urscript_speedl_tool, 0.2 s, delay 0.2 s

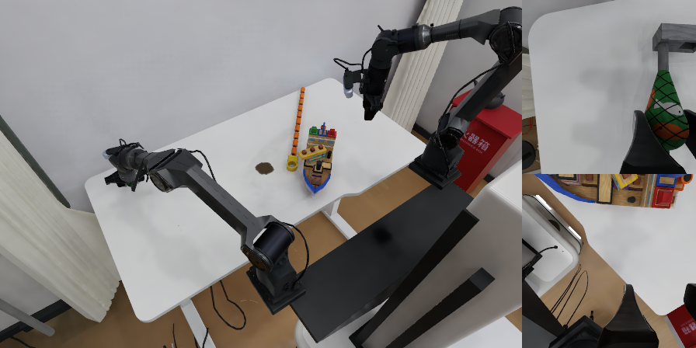R 323 644 792, 5 100 2, 12 -3 99, 50. L -447 877 704, -27 91 32, 89 10 45, 35. Camera 932, 0 77 64, 100 0 0

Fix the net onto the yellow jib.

speedl(in_tool([0.103, -0.063, 0.043, 0.49, 0.08, 0.11]), a=5) # right
rq_move(152) # right
speedl(in_tool([-0.029, -0.026, -0.011, 0.35, 0.10, 0.37]), a=5) # left
rq_move(255) # left
